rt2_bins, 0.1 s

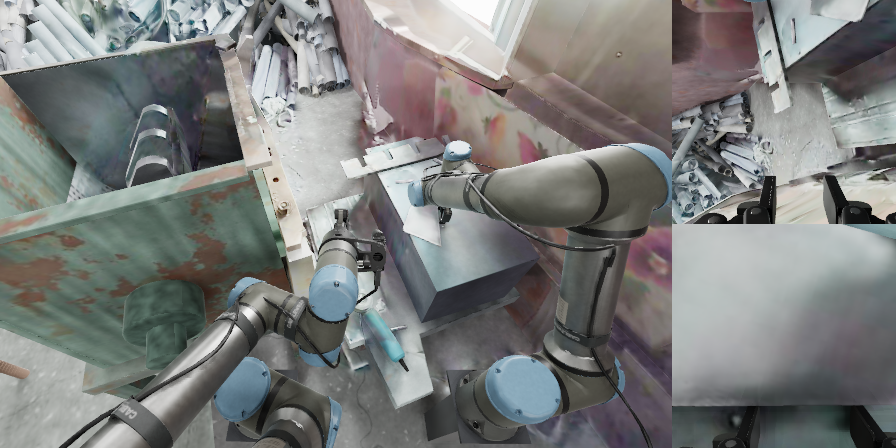R 622 -296 11, 4 -7 -100, 99 -11 5, 62. L 341 70 317, 85 -7 -53, -53 1 -85, 35. Camera -127 66 920, 62 3 -79, 1 -100 -3

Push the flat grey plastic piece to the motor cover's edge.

0 127 132 128 128 129 130 73 130 127 127 132 124 128 155
